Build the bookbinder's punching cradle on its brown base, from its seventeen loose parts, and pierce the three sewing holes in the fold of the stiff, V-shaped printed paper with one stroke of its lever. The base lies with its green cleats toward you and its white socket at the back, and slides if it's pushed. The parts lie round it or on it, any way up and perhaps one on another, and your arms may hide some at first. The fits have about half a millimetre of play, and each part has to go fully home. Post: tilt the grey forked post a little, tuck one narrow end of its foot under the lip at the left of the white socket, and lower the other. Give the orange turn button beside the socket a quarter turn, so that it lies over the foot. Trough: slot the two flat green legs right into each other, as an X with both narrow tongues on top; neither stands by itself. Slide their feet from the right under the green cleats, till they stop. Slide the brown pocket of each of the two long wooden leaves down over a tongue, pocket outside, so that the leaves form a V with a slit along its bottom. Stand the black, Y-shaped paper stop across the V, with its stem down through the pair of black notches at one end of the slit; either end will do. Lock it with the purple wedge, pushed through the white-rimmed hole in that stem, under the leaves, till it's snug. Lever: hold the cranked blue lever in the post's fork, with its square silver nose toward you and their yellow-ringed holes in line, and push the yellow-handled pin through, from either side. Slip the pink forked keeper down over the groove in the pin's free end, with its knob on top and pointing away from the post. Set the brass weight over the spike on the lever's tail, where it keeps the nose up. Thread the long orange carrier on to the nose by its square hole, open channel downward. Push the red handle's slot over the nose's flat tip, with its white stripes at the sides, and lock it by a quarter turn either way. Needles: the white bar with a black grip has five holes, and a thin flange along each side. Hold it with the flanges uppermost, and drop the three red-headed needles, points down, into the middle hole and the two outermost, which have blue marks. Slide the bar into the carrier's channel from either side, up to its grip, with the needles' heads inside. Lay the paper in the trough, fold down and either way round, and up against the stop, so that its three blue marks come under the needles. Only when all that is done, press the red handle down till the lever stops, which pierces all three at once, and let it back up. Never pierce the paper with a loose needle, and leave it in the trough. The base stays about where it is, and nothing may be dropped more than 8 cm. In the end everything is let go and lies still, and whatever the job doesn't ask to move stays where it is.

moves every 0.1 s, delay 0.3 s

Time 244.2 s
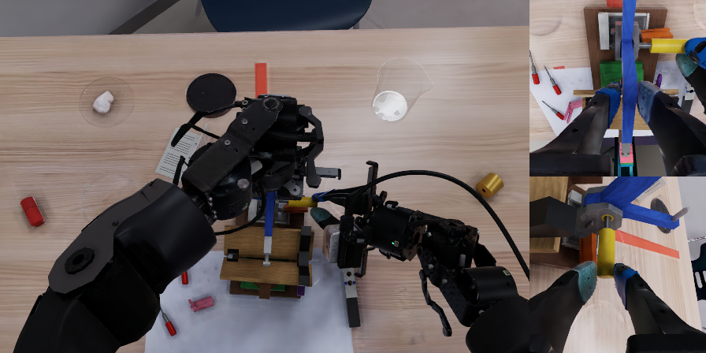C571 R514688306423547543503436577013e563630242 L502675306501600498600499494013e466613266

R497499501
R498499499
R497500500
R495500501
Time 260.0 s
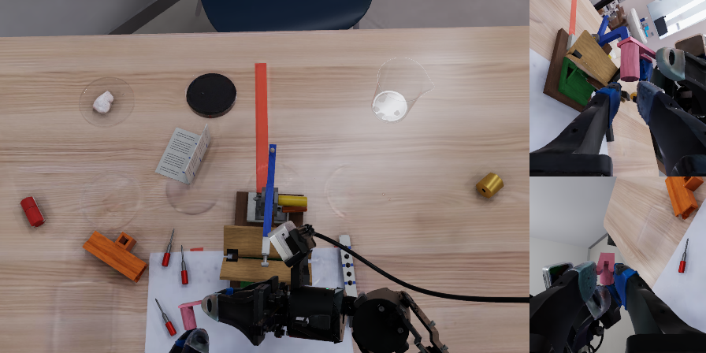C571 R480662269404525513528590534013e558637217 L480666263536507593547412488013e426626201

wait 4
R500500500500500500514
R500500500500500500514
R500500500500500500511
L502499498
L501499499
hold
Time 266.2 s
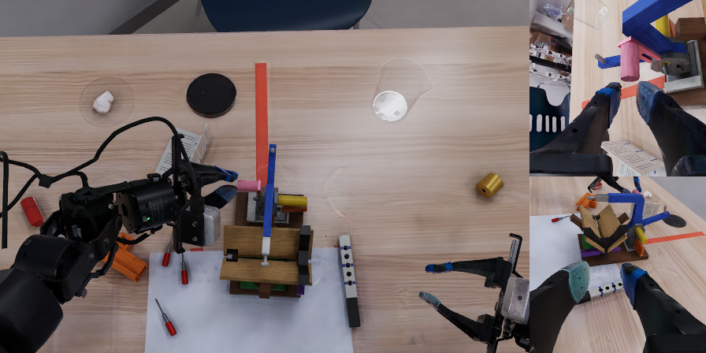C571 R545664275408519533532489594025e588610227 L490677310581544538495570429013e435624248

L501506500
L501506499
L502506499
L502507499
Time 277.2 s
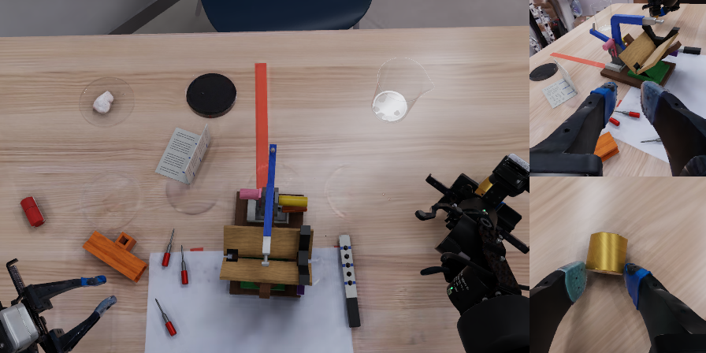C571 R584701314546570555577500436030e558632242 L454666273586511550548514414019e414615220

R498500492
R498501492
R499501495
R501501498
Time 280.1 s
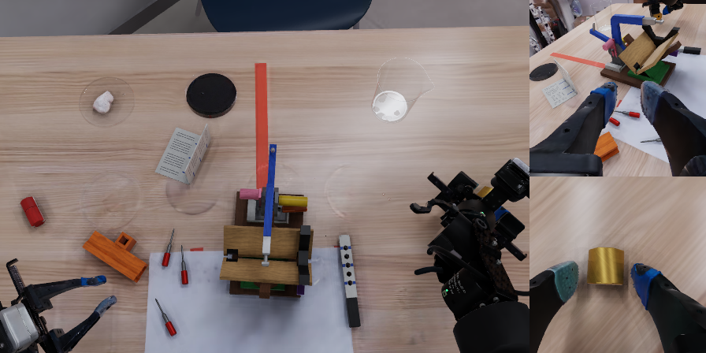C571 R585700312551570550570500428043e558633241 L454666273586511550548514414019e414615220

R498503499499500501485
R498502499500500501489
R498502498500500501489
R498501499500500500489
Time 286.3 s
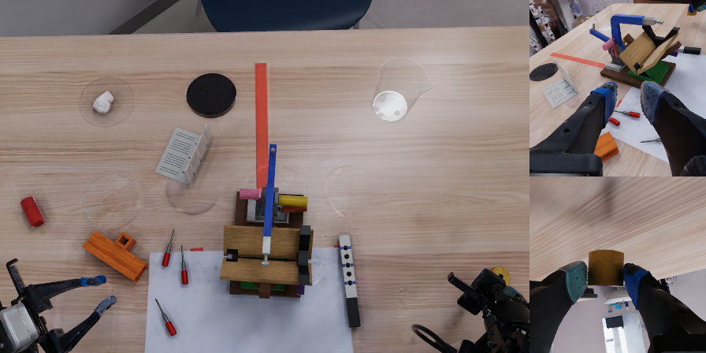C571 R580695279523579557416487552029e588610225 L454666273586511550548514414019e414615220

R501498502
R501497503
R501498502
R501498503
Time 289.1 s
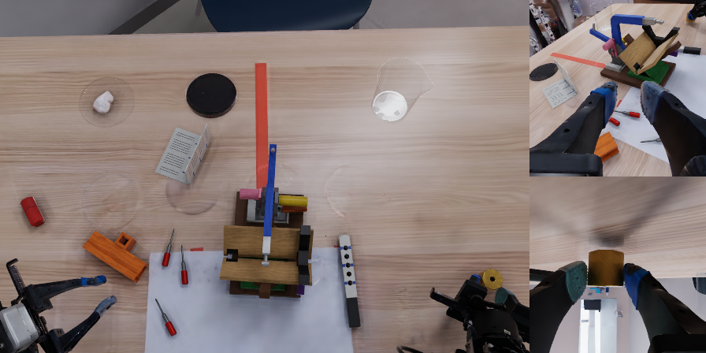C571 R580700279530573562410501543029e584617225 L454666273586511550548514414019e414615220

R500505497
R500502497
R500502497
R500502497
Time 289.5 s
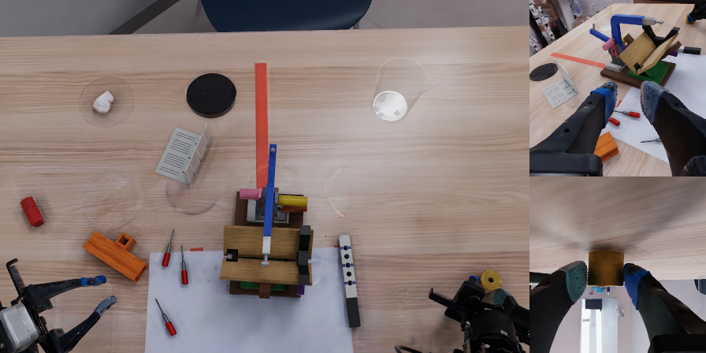C571 R580702279531572562410501544029e583618225 L454666273586511550548514414019e414615220

R500502497
R500502497
R500502497
R500502497
R500501498
R500501498
hold
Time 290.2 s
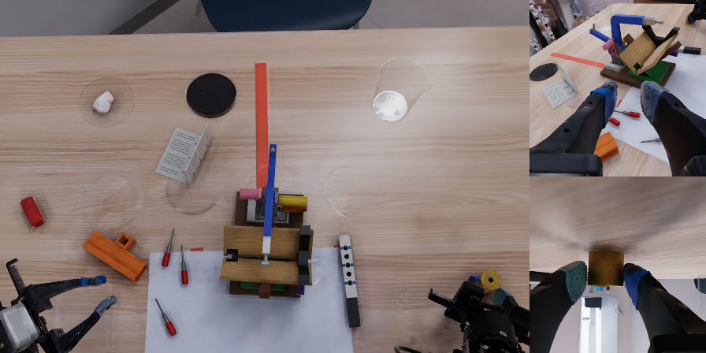C571 R580702279531572562410501543029e583618225 L454666273586511550548514414019e414615220

R500501499500500500514
R500500499500500500514
R500500500500500500511
hold
hold
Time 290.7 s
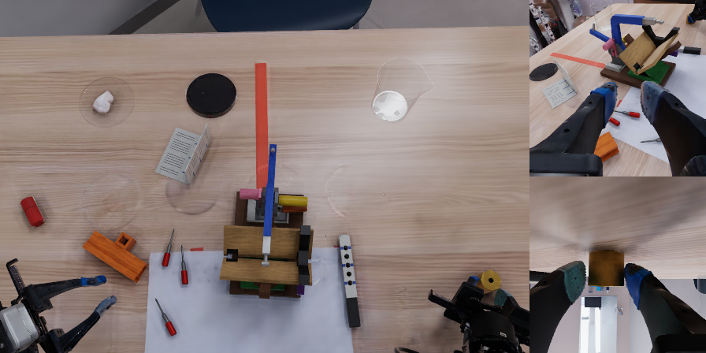C571 R580702278531572562410502543040e583618225 L454666273586511550548514414019e414615220

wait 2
R497491492500501500500
R493482484
R494481485499508504500
R498484492500514507500
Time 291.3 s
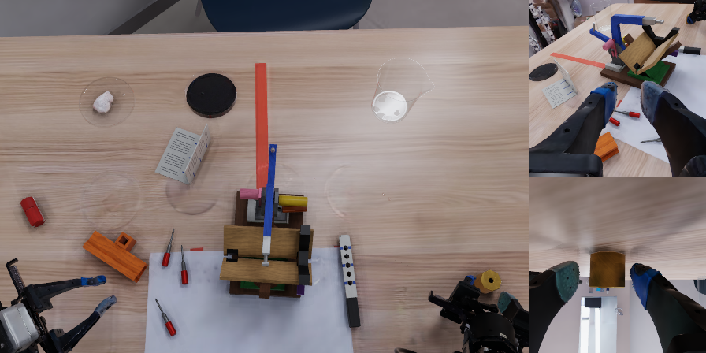C571 R579701278531572562410501544042e584618224 L454666273586511550548514414019e414615220

R498487501502517508500
R500491501501517507500
R500492502501517507500
R501492502501518508500
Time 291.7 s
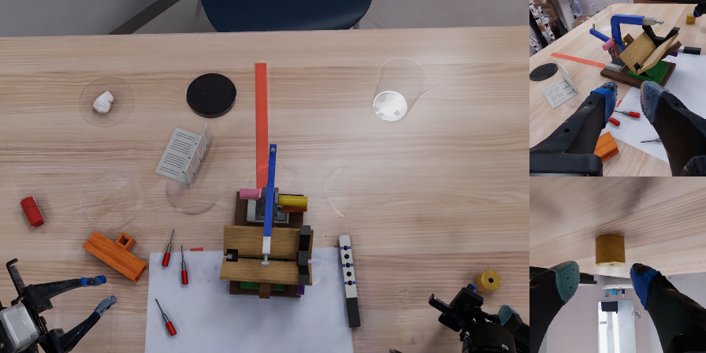C571 R578696273534574557417496555042e586615222 L454666273586511550548514414019e414615220

R500493502501518508500
R500493503502517508500
R499494502501517508500
R500494502501517507500
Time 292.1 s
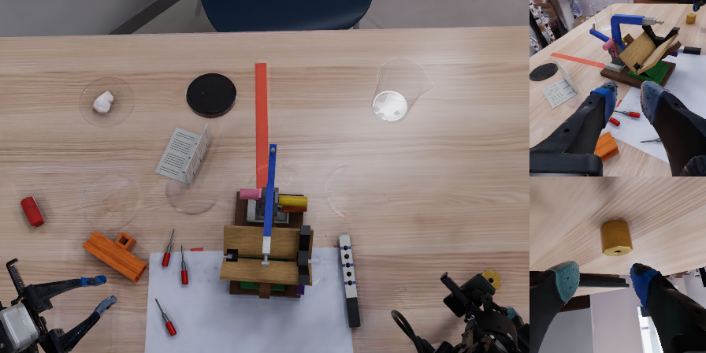C571 R579693274540578548435488575042e586615221 L454666273586511550548514414019e414615220

R499494502501517508500e500499507
R500495501501518508500e502497509
R502493505502517507500
R503492507503517506500
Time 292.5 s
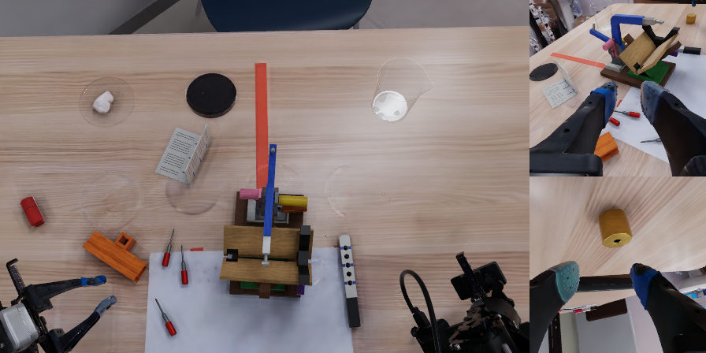C571 R578691273542583536461481590042e585616221 L454666273586511550548514414019e414615220

R503494506502518507500
R501495505502518508500
R502495505502518507500e502496509
R503496504502518507500e503495511
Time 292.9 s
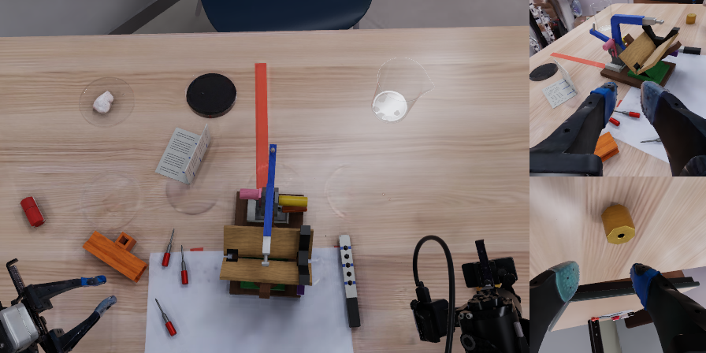C571 R579689274541587528482478596042e585616223 L454666273586511550548514414019e414615220

R505495505501517506500
R507495505502518505500
R505495507502519506500
R502497504501519507500
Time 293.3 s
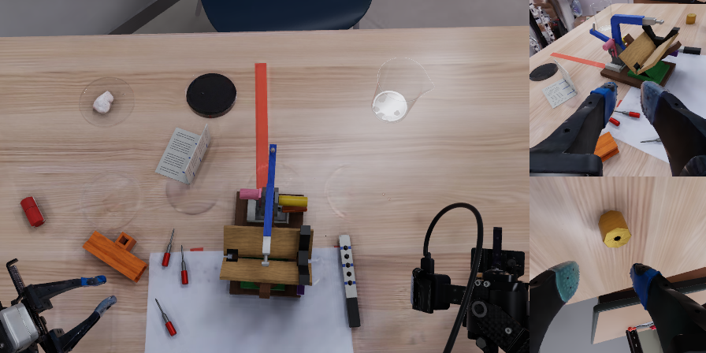C571 R578688275536592517513477596042e585616225 L454666273586511550548514414019e414615220

R503498505502519507500e501497506
R503498504502518507500e502496506
R504498503501517507500
R505498502501518507500
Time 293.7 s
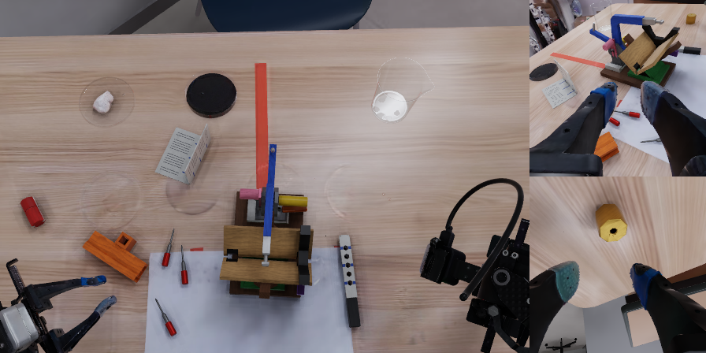C571 R578687276531594511537478590042e584617226 L454666273586511550548514414019e414615220

R506498504501519506500
R504499504501519506500
R503500504501519507500
R502501503501518508500
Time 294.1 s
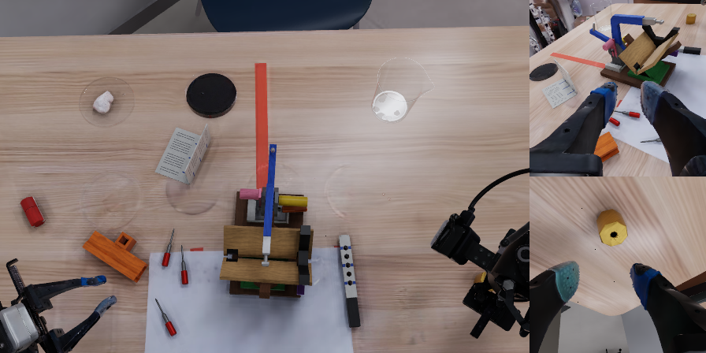C571 R578687277522597505560483578042e584616228 L454666273586511550548514414019e414615220

R503501503501518507500
R502501503501518507500
R501501503500518508500
R502501503500519508500
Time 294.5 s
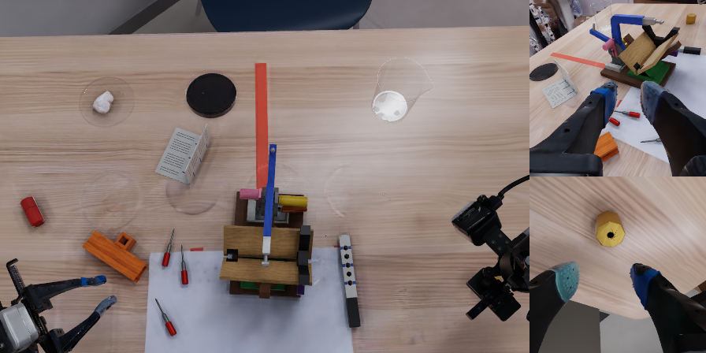C571 R579688278511599501581490558042e584617228 L454666273586511550548514414019e414615220

R502504503501513505500
R502506502501507502500
R500507502501505502500
R501507502501505502500
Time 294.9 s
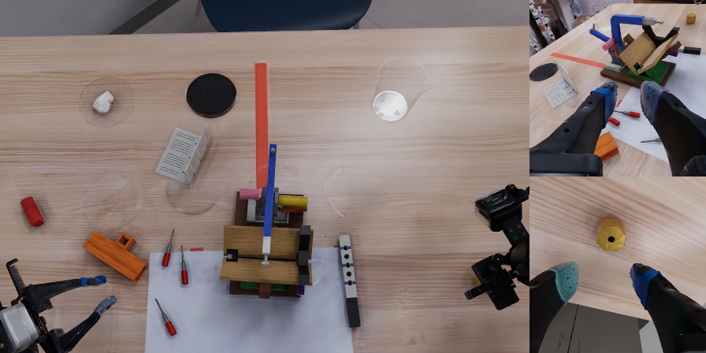C571 R580688279502600499593498538042e583618229 L454666273586511550548514414019e414615220

R501507502501505502500
R500504502500503501500
hold
R500499502e503496502
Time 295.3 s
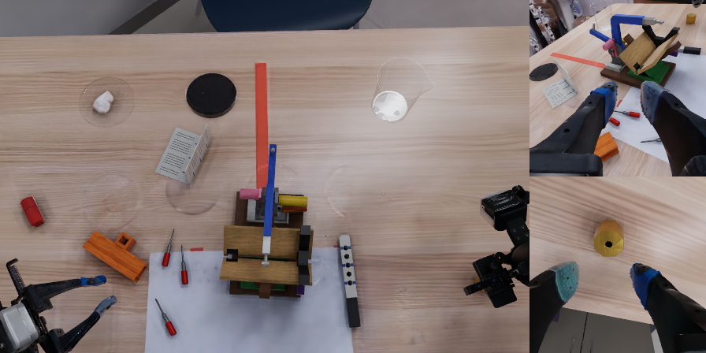C571 R580691279500600500595500533042e582619229 L454666273586511550548514414019e414615220

Re503496501
R503499501
R503498502
R502499501
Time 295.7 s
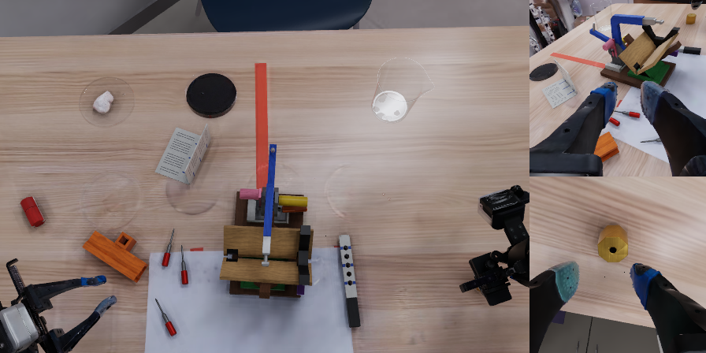C571 R578692279498600499595502532042e582619230 L454666273586511550548514414019e414615220

hold
hold
hold
hold
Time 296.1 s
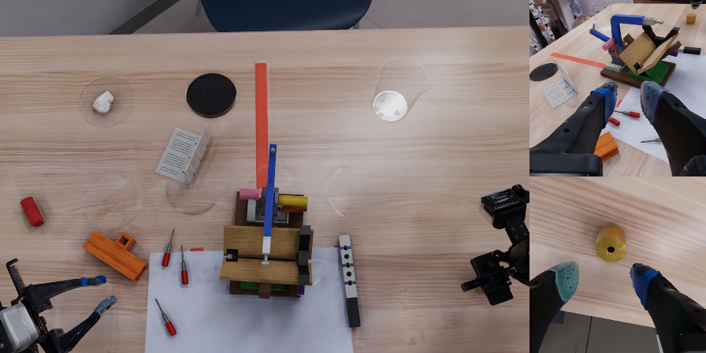C571 R579692279499600500595501531042e582619230 L454666273586511550548514414019e414615220

hold
R500508500501499500500
R500515501
R499517499500498500500
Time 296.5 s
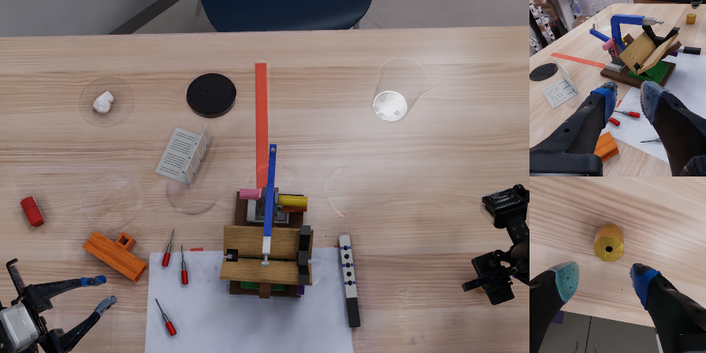C571 R579691279499600500595501531042e582619230 L454666273586511550548514414019e414615220

R496511500
R497508500
R497508501
R496510500
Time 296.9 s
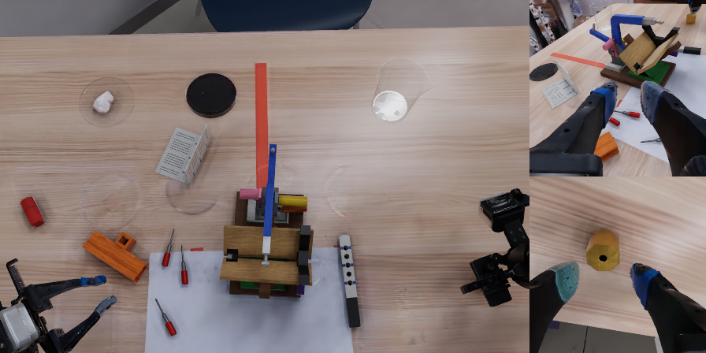C571 R580696280500600501595500532042e581620231 L454666273586511550548514414019e414615220

R496509500
R497506500
R497506500
R497507500
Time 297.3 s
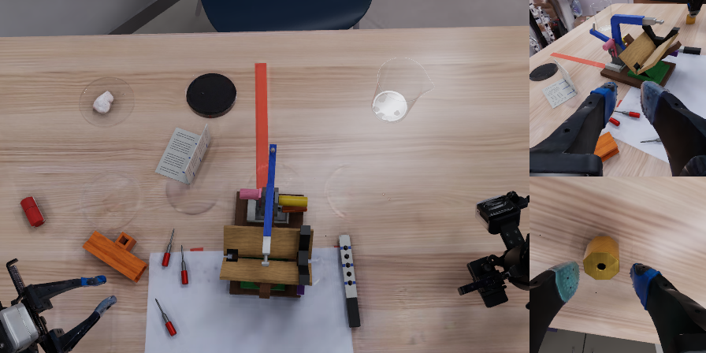C571 R581699280500600501595500532042e579621231 L454666273586511550548514414019e414615220

R496506500
R496503500
R496501500
R496501500500499501475
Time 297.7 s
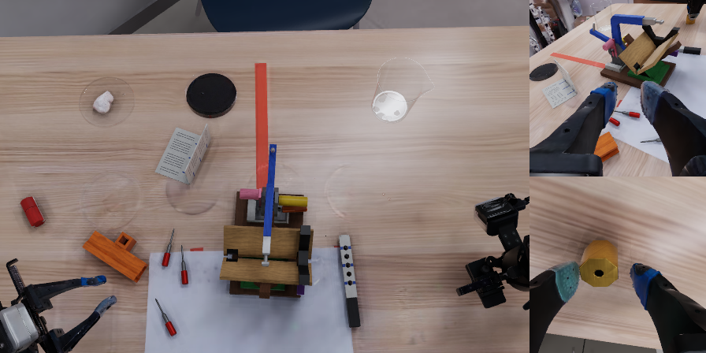C571 R581701280500600501595500532042e578622232 L454666273586511550548514414019e414615220

R496501500500499501475
R497501500500499501486
R497501500500499501489
R497501500500500501489
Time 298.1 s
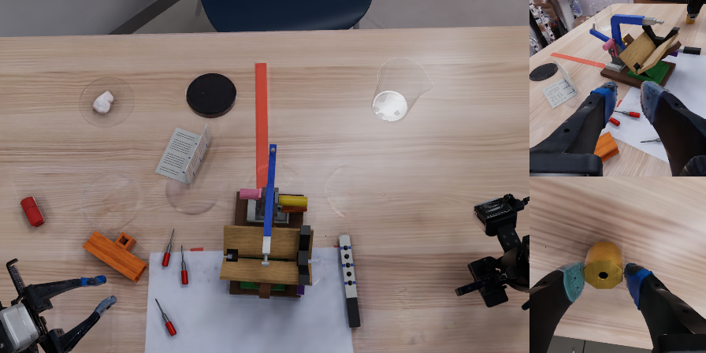C571 R581701280500600501595500532029e578622232 L454666273586511550548514414019e414615220

R497501500500500501489
R498501500
R498501500
hold
hold
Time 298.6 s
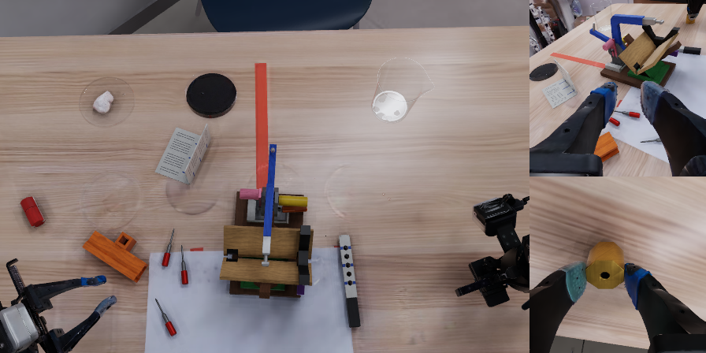C571 R581701280500600501594500533029e578622232 L454666273586511550548514414019e414615220

hold
R499489500
R499477498
R491474504501502499490
R487476512503504497490
R479483513503503499490
R475485515503503500490
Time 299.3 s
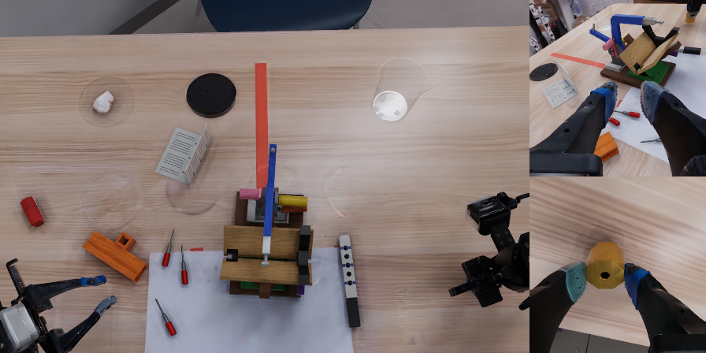C571 R577697280497600501595503532029e579622231 L454666273586511550548514414019e414615220

R475485517504504499490
R472484521505503500490
R472484519505503499490
R473485519505504499490
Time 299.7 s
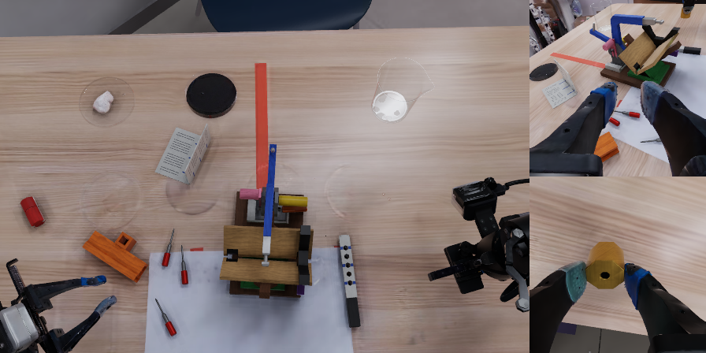C571 R568692284498600505596501527029e578622232 L454666273586511550548514414019e414615220

R472485518504504500490
R472485518504504500490
R472485519504504499490
R472485518504504499490
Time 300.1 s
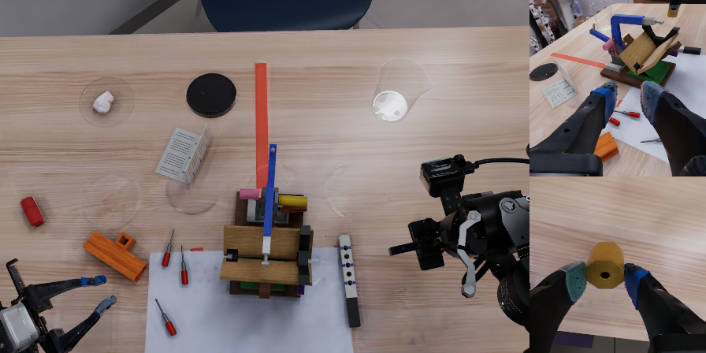C571 R554687292497599512598500520029e573626236 L454666273586511550548514414019e414615220

R472485518504505500490e490498519
R472486518504505500490e489497519
R474486518504504499490
R473487518504505499490
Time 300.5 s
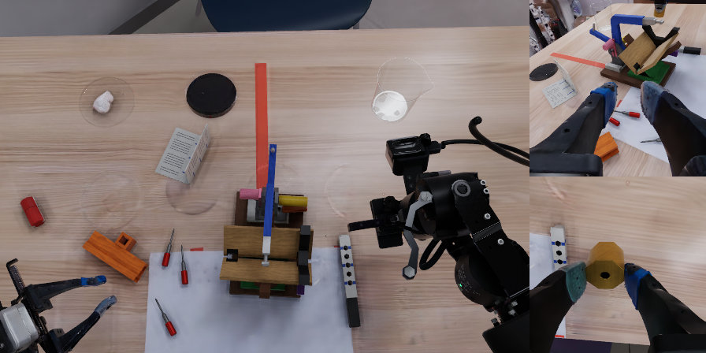C571 R541682298498599516599500514029e566628242 L454666273586511550548514414019e414615220

R474487518504505499490
R474487517504505500490
R474487517504505500490
R474488518504505499490
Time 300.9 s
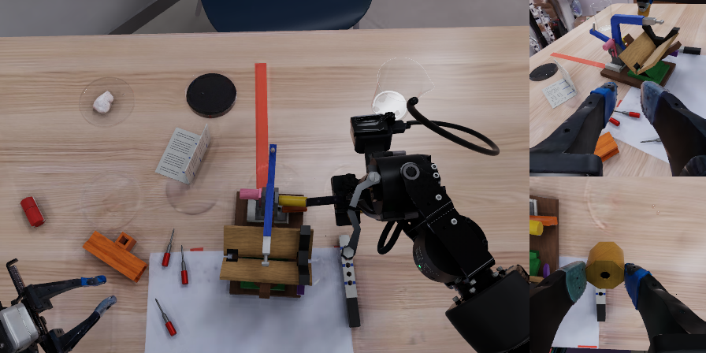C571 R530678304498598522600500509029e560628248 L454666273586511550548514414019e414615220

R474488518503505499490
R474487518504505500490
R477487518504505500490
R480489516504505499490
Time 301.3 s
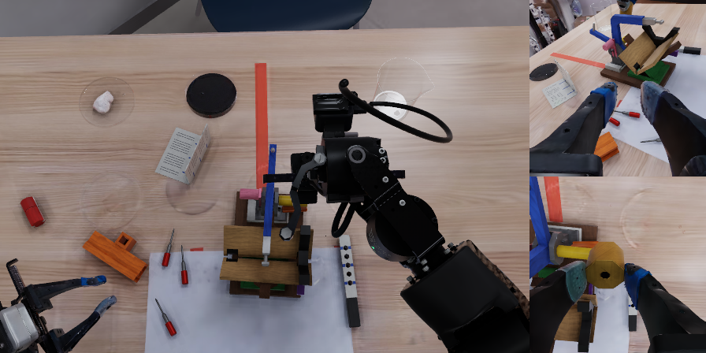C571 R515673311499596527600501503029e550627255 L454666273586511550548514414019e414615220

R489492513503504499490
R492494510502503499490
R494495510502503499490
R493494509502503499490
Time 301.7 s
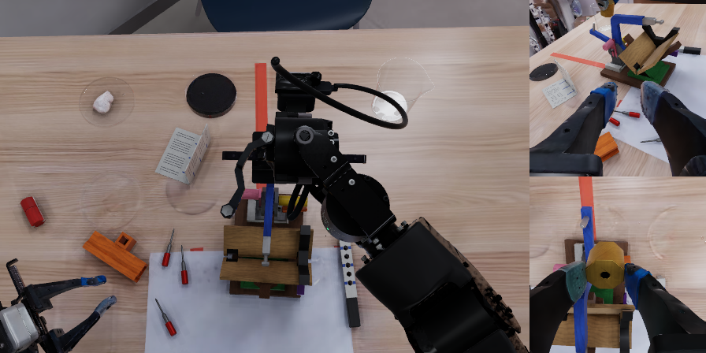C571 R506670316499595531600501498029e542624259 L454666273586511550548514414019e414615220

R495494508502503499490e488498501
R499496507502502499490e492500500
R500501503
R503506502
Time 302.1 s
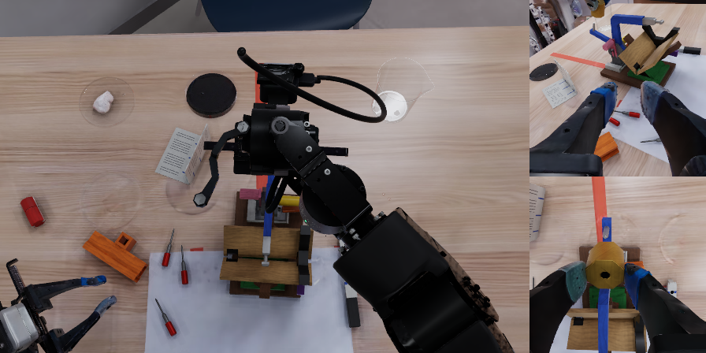C571 R502669318501594533600501496029e537623260 L454666273586511550548514414019e414615220

R503506502499501500490
R503506502
R504506503
R504504502
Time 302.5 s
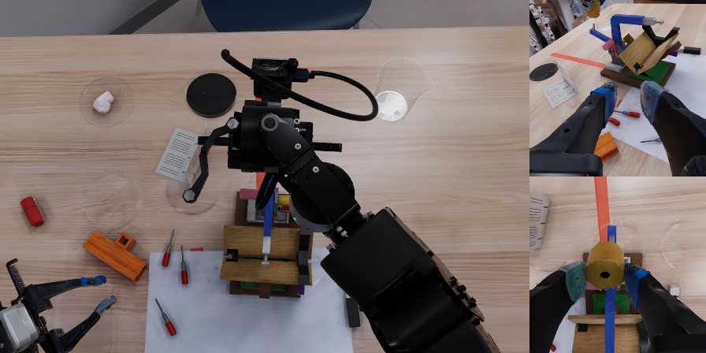C571 R500669320501594534600500495029e534622260 L454666273586511550548514414019e414615220

R504502501
R504500501
R504500501
R504500501
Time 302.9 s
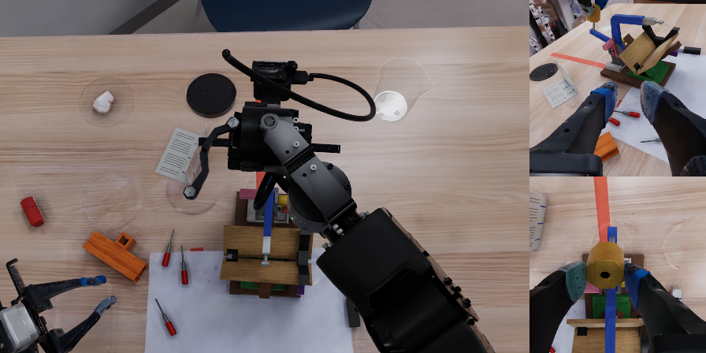C571 R500671320501594533600500495029e533622260 L454666273586511550548514414019e414615220

R504500501
R504500501
R503500500
R502500500
R502501500
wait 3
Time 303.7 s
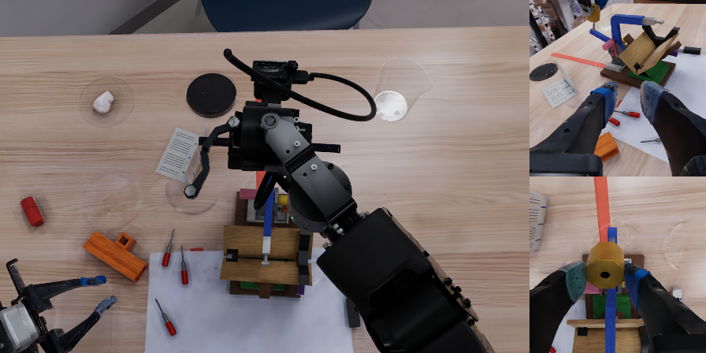C571 R500671320501594533600501495029e533622260 L454666273586511550548514414019e414615220

R502500500499501501490
R503499501
R502502503
R500504504
R500502503
R496498502
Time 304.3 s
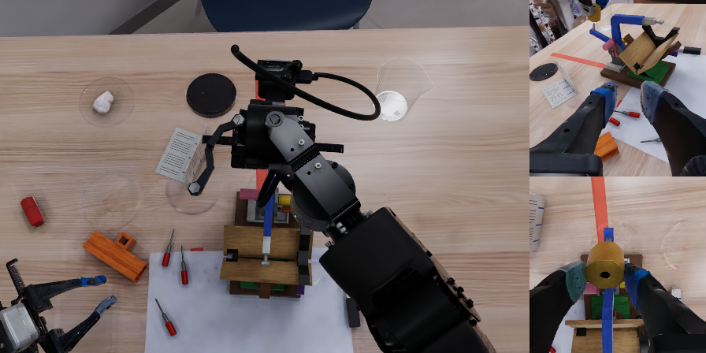C571 R501671320501595533600501494029e533622260 L454666273586511550548514414019e414615220

R496496502
R496496502
R496496502
R496496502
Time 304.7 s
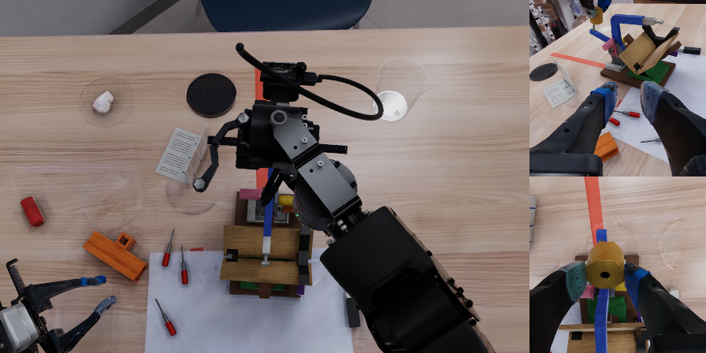C571 R503673321502595532600500493029e533622260 L454666273586511550548514414019e414615220

R497497502
R498499501
hold
hold
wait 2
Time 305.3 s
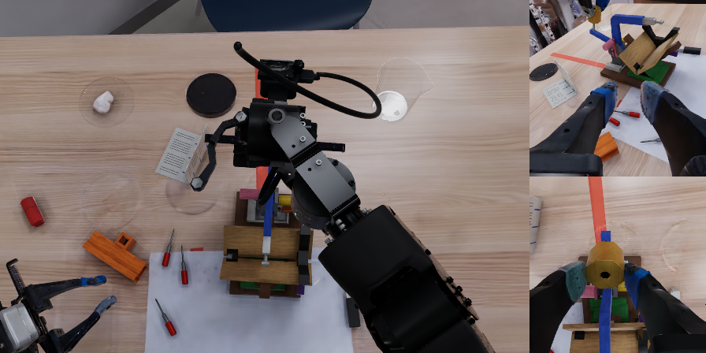C571 R502672321501595532600501493029e533622260 L454666273586511550548514414019e414615220

R500502499
R500504498
R499505498
R498506498
R499507499
R500508501
R501506500
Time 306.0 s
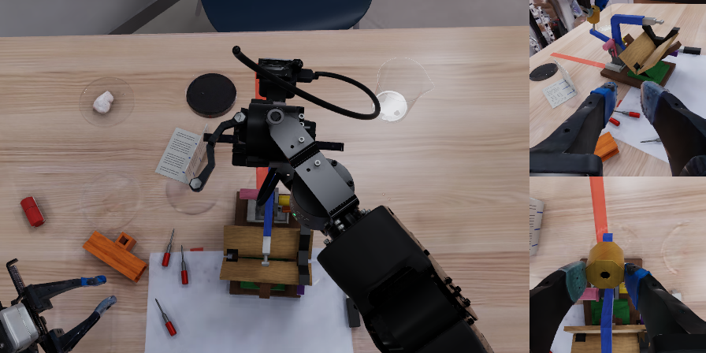C571 R501672322501594534600501493029e532622260 L454666273586511550548514414019e414615220

R501503499
hold
hold
hold
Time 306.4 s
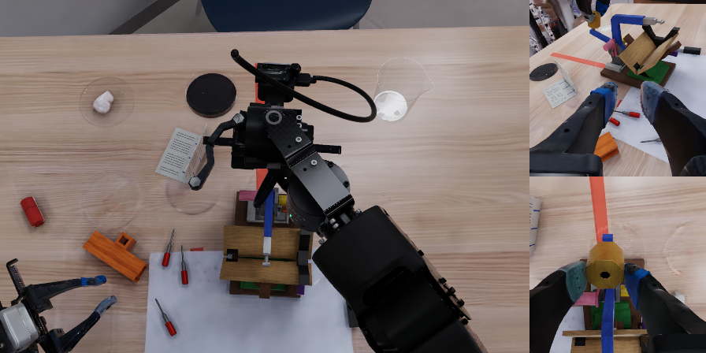C571 R501675322501595532600501493029e531622260 L454666273586511550548514414019e414615220

R500503501
R500506501501499499490
R500508500
R500509501
R500509502
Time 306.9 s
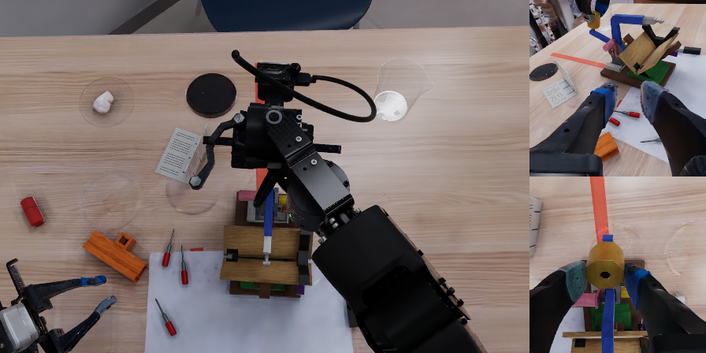C571 R501675322501594533600501494029e530622260 L454666273586511550548514414019e414615220

R501506501
R501502501
hold
hold
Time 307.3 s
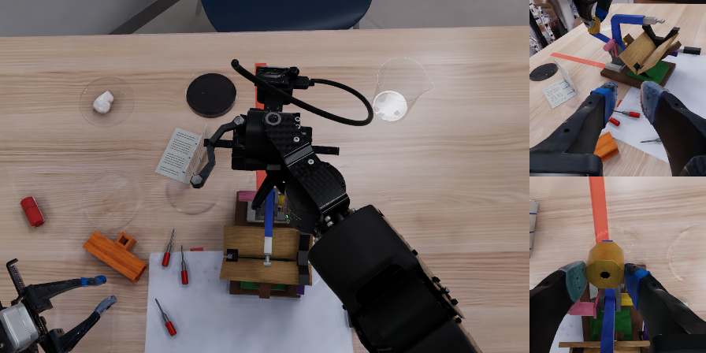C571 R501678323501594533600501494029e529621260 L454666273586511550548514414019e414615220

hold
hold
hold
hold
hold
